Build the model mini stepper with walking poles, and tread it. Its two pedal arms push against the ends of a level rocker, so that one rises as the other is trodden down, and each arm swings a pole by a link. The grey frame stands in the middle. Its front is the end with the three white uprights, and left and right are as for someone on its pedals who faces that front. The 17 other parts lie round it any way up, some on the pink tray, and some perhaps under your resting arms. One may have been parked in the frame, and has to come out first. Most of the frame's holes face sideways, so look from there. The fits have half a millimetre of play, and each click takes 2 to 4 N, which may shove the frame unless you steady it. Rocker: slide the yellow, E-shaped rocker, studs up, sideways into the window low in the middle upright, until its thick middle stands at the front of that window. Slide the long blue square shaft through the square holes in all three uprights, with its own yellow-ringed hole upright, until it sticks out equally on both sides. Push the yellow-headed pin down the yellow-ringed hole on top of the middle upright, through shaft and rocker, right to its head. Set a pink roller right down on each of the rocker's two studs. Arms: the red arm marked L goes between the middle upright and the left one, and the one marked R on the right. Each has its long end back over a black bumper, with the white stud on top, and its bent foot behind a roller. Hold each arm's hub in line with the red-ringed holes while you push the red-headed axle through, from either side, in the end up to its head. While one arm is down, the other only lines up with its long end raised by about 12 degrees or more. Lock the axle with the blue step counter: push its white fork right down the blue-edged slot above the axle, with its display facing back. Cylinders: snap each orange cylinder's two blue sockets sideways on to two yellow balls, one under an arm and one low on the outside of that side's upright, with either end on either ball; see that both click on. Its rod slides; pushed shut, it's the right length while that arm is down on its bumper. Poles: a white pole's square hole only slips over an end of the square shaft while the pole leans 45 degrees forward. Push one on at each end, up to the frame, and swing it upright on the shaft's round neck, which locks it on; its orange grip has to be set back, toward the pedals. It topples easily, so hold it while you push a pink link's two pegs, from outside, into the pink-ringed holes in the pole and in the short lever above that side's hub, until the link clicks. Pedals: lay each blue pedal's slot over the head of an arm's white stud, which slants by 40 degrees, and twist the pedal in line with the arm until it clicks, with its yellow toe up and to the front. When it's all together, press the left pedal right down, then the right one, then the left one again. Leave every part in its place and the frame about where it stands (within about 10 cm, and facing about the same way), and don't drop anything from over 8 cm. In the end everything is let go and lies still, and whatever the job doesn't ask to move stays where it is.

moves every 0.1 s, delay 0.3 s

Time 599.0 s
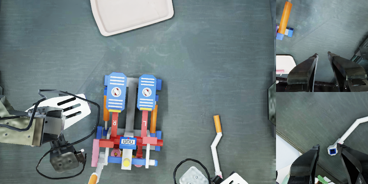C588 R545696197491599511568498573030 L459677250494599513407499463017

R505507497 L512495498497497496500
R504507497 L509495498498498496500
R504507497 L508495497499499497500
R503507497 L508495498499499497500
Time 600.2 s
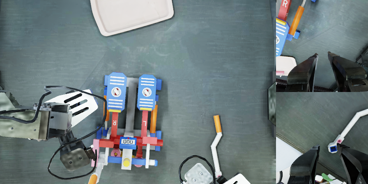C588 R548698196493599510573498568030 L464677250499600509410502457017

hold
R505501500499508500500 L511502501496494497500
R512503501497516500500 L520505501492487494500
R516503501496520499500 L527505505490482492500
R517502501495521499500 L529504507490481492500
R516501501495521499500 L530503509490482492500
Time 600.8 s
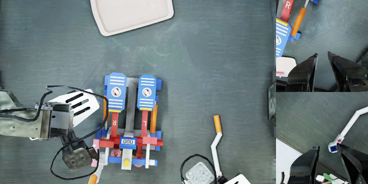C588 R549699196494599510578498563030 L466677249500600506412503453017

R516502501495521499500 L530503510490482492500
R515502502496518499500 L529502511490482492500
R512501501497515499500 L526500511491484493500
R509501501498510499500 L519500509493488495500
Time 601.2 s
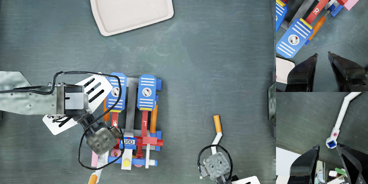C588 R555700197498600506592500540030 L476679252510599495425504434017

R507500501499508499500 L516500508494490495500
R505500501499506499500 L514499507495491496500
R505500501499505499500 L512498507496492496500
R504500501499504500500 L509498507497494497500
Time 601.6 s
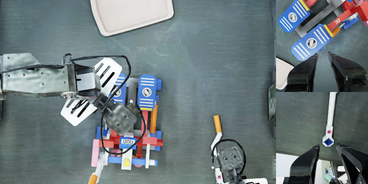C588 R558701197500600502597500523030 L484680256518598488439502421017

R503499501 L507498504498496497500
R502500501 L507498505498496498500
L507499505498495498500
L507498506498495497500
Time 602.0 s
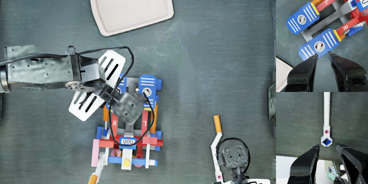C588 R560701197501600502598499517030 L487680258523596486446501416017

R502499501 L507498505498496497500
L504498503498497498500
L502498502
L501497501
